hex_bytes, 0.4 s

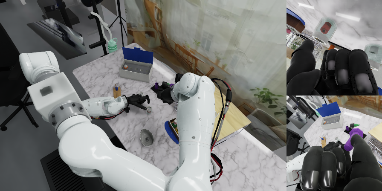R 129 584 476, 39 56 73, 81 -58 2, 14, tips 7 -129 191, 20 -145 183, 11 -119 114, 15 -111 103, 21 -115 96. L 22 893 581, 75 55 -37, 43 2 90, 37, tips -33 133 202, -25 169 202, -11 118 119, -7 114 105, 2 117 92. Camera 964, 0 80 60, 100 0 0

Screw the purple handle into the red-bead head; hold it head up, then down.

7D18347C37FA8D3697FFF800800800800800800800800800800800800800800800800800800800800800905800800800800800800800800800800800800800800800
